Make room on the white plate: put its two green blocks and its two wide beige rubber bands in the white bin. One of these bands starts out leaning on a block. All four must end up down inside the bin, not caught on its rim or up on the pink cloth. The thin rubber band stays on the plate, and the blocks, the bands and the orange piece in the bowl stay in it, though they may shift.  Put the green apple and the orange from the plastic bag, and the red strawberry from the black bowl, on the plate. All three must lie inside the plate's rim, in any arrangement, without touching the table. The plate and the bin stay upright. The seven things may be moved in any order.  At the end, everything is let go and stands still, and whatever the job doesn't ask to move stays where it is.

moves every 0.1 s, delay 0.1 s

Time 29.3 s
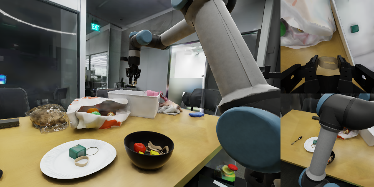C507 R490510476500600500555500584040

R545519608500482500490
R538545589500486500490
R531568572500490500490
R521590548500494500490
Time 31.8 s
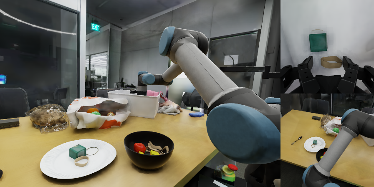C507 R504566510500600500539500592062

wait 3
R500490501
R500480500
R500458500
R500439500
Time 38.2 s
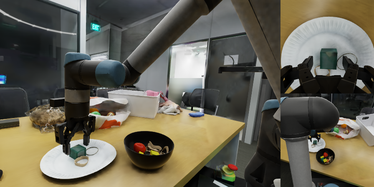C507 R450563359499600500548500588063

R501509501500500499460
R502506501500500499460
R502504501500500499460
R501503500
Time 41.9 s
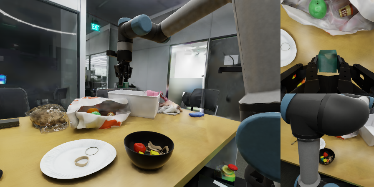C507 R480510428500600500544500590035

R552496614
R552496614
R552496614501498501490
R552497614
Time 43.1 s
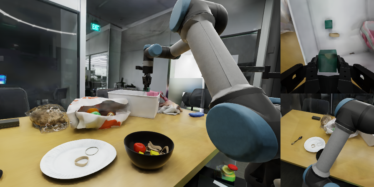C507 R513524502500600499539501592035

R505610509
R503598504
R502584501
R502565500
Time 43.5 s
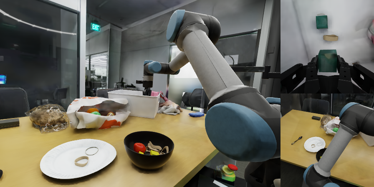C507 R515549506500600500539500592035

R501549500
R501532500500500500522
R501519500500500500522
R501510500500500500522
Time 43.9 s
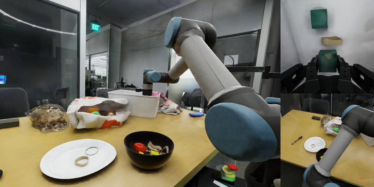C507 R515562506500600500539500592035

R501505500500500501522
R501502500500500501519
hold
hold
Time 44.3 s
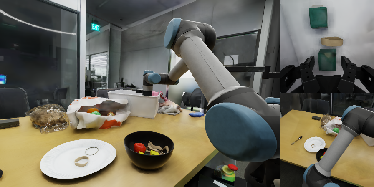C507 R515564506500600500539500592057

hold
hold
hold
R500498500
R500498500
R500498500
R500498500
R500498500
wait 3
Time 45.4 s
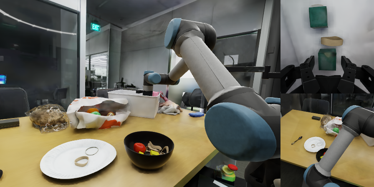C507 R515564506499600500539501592057

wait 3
R500491500
R500481500
R500458500
R499437501
R499413501
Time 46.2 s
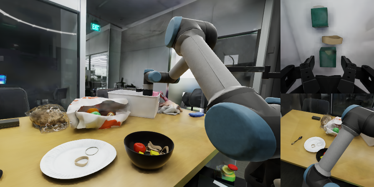C507 R515560505499600499539501592057

R499397501
R496388491501500500509
R492384482501500500509
R483402456501500500509
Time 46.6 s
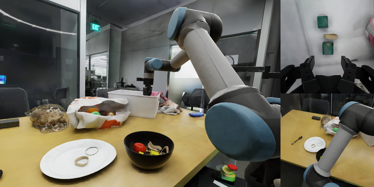C507 R515535504499600499539501592057

R474420434501501500509
R466447413
R461470399
R458486390500502500500
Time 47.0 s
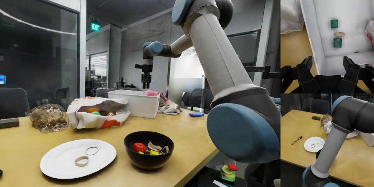C507 R509517488499600500540500592065

R457495386
R457500384
R457502384
R457503384500502500500
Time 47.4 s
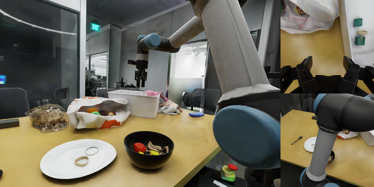C507 R500515465500600500541500591065

R457504384
R457506384
R457509384
R457515384501501500500
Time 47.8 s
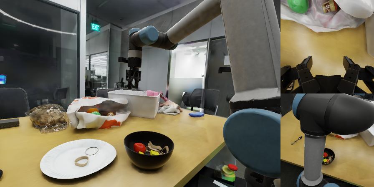C507 R490516437500600500542501591065

R458521385
R459529387
R459536389
R460544392
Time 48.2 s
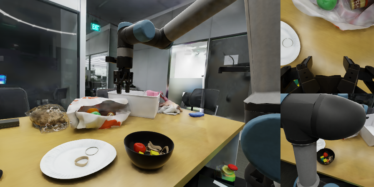C507 R479520410500600500543500590065

R461550394
R462555395
R462558396
R463562397
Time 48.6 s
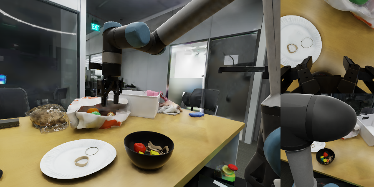C507 R470531384500600501543500590065

R463564398
R469570413
R475576428
R483569450
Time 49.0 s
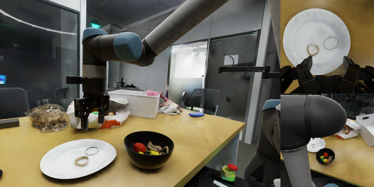C507 R460548359499600501543500590065

R490561468
R495543482
R498528490
R499517495
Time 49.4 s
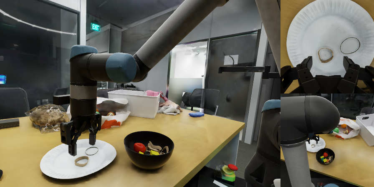C507 R458561352499600501543500590065

R499510497
R500506498
R500502499
hold
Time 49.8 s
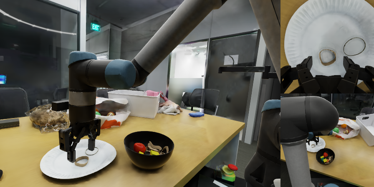C507 R458563351500600501543500590065

hold
R500498501
R500498501
R500498501
R499497501
R499497501
R499498501
R499498501
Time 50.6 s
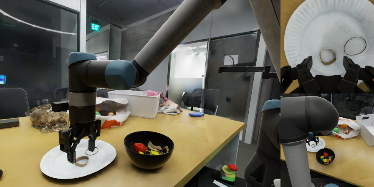C507 R458564350500600500543500590065

R499499501
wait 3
R499504501500503500500
R499508501500506500500
R499512500500506500500
R500515500499506500500
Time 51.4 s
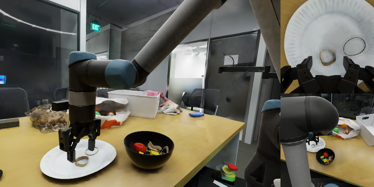C507 R457564351499600501545500589065

R501513500499504500500
R502511499
R502508499499502499460
R503507498500501499460
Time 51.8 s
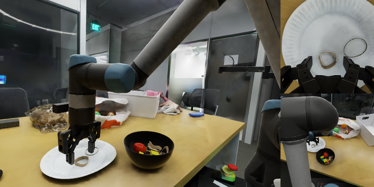C507 R457565351499600500548500588065

R503506498500501499460
R503505498
R502503499500500499460
R502502499500500499462
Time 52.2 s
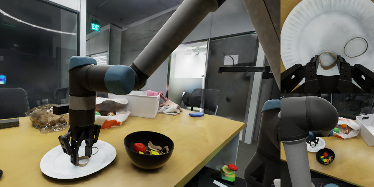C507 R457567351499600500549500587038

R502501498500499499462
R502501498500499499463
R502501498
R502501498
R502501499
R502501499
R502501498
R502501498
R502501498
R502501498
R502501498
R502501499
R502501499
R502501498
R502501498
R502501498
R502501499
R502501499
R502501498
R502491498
R502482498
R502460499
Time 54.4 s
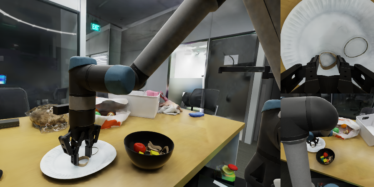C507 R458566351500600500549500587037

R500439499
R499416503
R499399506
R501389518
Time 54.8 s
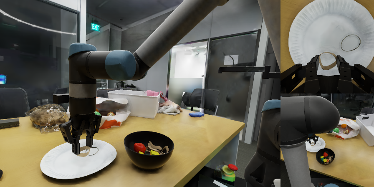C507 R458552351501600500549500587037

R503385528
R506391547
R509398563
R512416581500498501490
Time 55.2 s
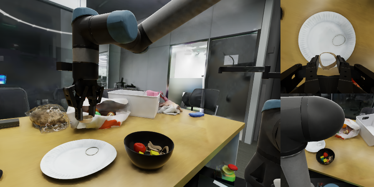C507 R458530357501600500549500587037

R515430594
R517450605500497501490
R518464612500497501490
R518477616501497501490
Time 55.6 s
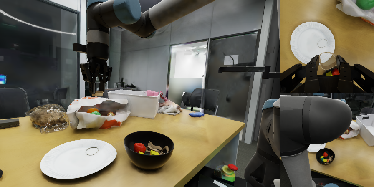C507 R462513381500600500547500588037

R519485618
R519491619501497501490
R519494620
R519495620
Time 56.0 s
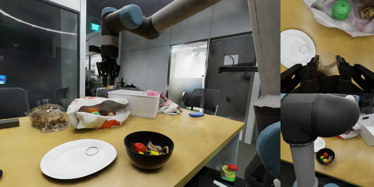C507 R466510409500600500546500589037

R519496620500497500490
R519496620
R519496620
R520496620500497500490
